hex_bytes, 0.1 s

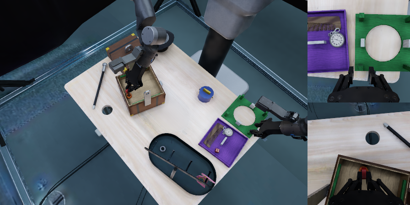R -102 758 441, -42 85 -32, -60 0 80, 9. L 419 810 285, -30 91 29, 69 0 72, 32. Camera 879, 0 90 45, 100 0 0

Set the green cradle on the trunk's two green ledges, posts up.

7F27FC825800800800FFF800800800800800800907
